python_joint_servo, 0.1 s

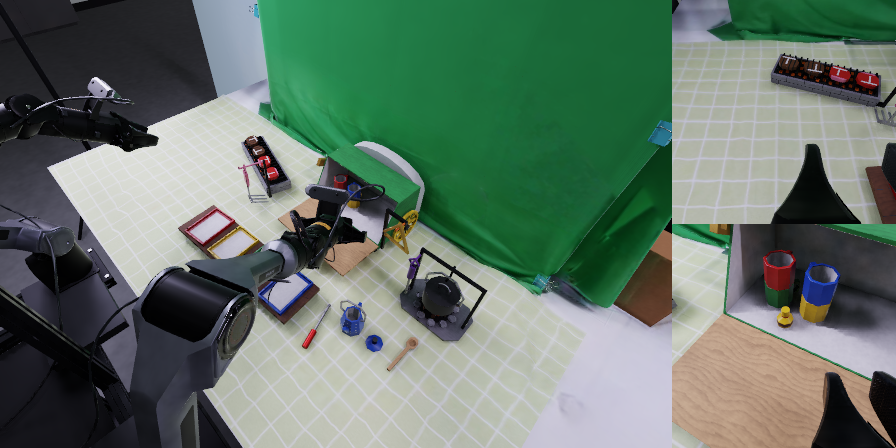R joints 25 115 -69 -10 -8 5, 492 -67 107, 74 36 -56, 47 -88 6, 23. L joints 27 52 -34 -42 32 53, 275 353 221, 81 3 -58, 3 -100 0, 45. Camera 125 -444 698, 45 48 -75, 74 -68 0
right.servo_j([0.442, 2.001, -1.205, -0.166, -0.135, 0.092])
right.gripper.move(0.023)
left.servo_j([0.478, 0.913, -0.601, -0.728, 0.555, 0.926])
left.gripper.move(0.045)

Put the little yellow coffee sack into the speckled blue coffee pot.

right.servo_j([0.483, 2.078, -1.332, -0.081, -0.081, 0.038])
right.gripper.move(0.024)
left.gripper.move(0.044)
